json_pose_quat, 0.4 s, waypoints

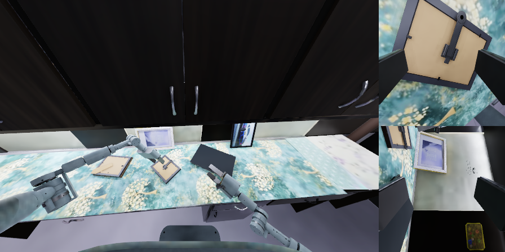R 460 -133 199, 71 71 0, 0 0 100, 88. L 599 254 85, 4 -40 -92, -32 -87 37, 88. Base. Camera 120 1 857, 77 0 -64, 0 -100 0
{"right": {"position": [0.460, -0.133, 0.199], "rotation": [0.272, 0.271, 0.653, 0.653], "gripper": 0.088}, "left": {"position": [0.599, 0.254, 0.085], "rotation": [0.197, 0.967, -0.154, 0.051], "gripper": 0.088}, "base": [0.000, 0.000, 0.000]}

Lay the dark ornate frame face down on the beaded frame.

{"left": {"position": [0.612, 0.212, 0.075], "rotation": [0.066, 0.957, -0.282, 0.021]}}
